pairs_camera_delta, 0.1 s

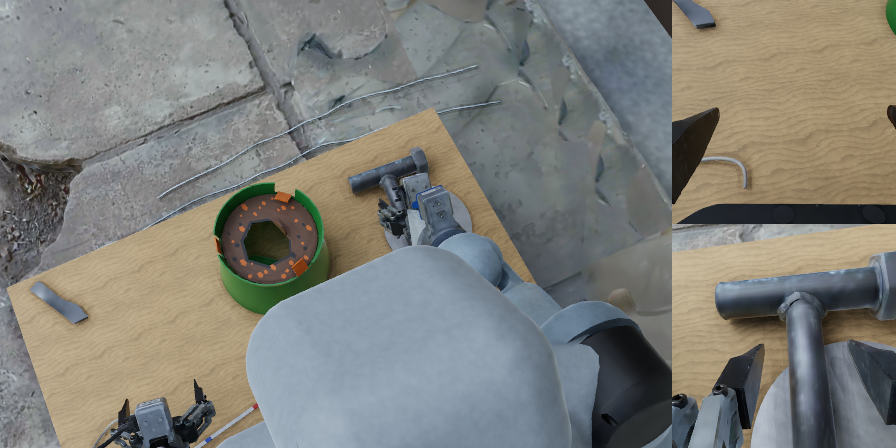R 103 -46 1412, -25 -36 90, 94 -32 13, 56. L -262 249 1254, -22 -49 84, 96 -27 9, 101. Camera 1481, 0 -37 -93

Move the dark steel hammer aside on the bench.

R: position x=-4 y=-6 z=+18 rotation rx=+0.1 ry=+0.5 rz=-0.5 grip=-1
